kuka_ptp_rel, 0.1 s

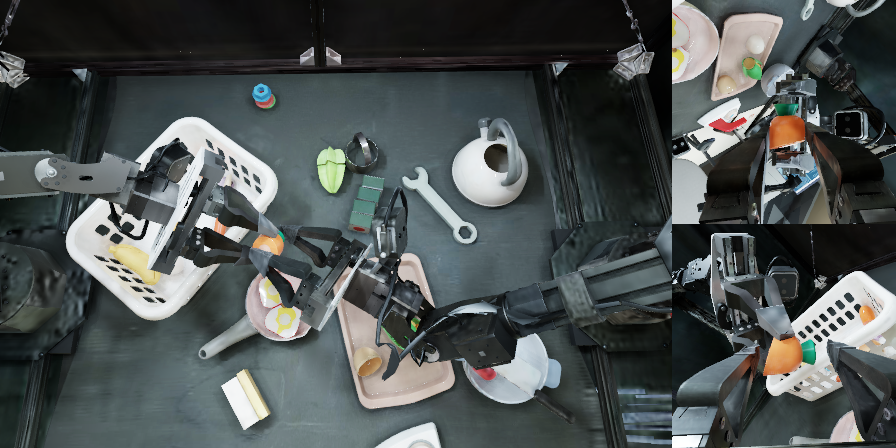R joints 14 17 31 54 -65 13, 27 54 199, 53 85 3, 60 -35 -71, 60. L joints 16 -18 43 -62 24 -58, 24 65 206, -16 -82 -55, 59 -52 61, 29. Camera -111 -20 701, 30 -1 -95, -1 -100 0

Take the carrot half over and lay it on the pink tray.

R: PTP_REL {A1 0.04, A2 -0.01, A3 -0.12, A4 0.07, A5 0.09, A6 -0.13}
R: GRIP(61.0)
L: GRIP(0.0)
